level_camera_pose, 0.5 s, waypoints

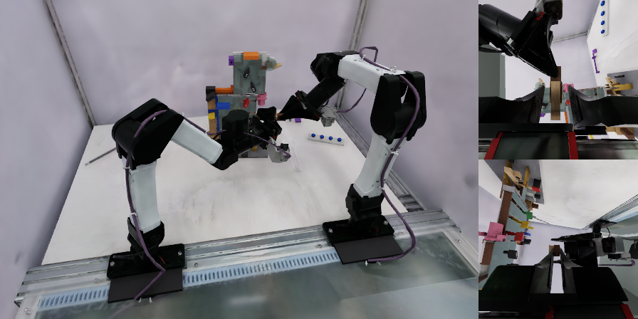R 144 485 812, -62 78 4, 15 17 -97, 12. L 105 484 803, 77 1 64, -15 97 16, 52. Camera 727, 0 63 77, 100 0 0
R536621453438578504515517403012 L526621451577501564485597516052

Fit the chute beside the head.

R536621453438579503516517403000 L522620444577501564485597516052
